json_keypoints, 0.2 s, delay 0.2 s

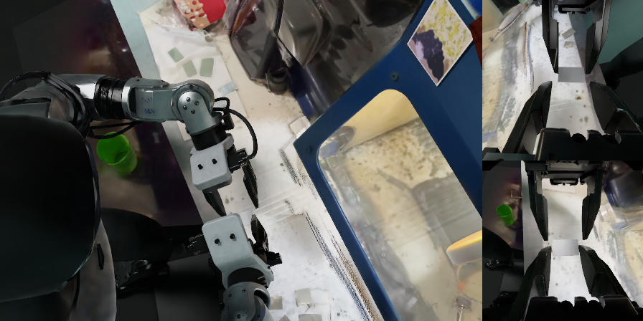R 210 35 83, 13 77 -62, 97 3 24, 32. L 209 64 79, 17 -81 -56, -97 -3 -24, 45. Camera 187 -80 753, 6 30 -95, 97 -23 -1
{"right": {"points": [193.7, -58.1, 157.8, 184.5, 33.9, 77.0, 235.0, 35.3, 89.6]}, "left": {"points": [189.0, 162.2, 146.0, 177.4, 63.4, 71.4, 240.5, 65.6, 87.0]}}

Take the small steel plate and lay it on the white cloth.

{"right": {"points": [193.7, -58.1, 157.8, 187.6, 34.0, 77.8, 231.9, 35.2, 88.8]}, "left": {"points": [189.2, 157.0, 145.8, 177.4, 58.4, 71.0, 240.6, 60.4, 86.8]}}
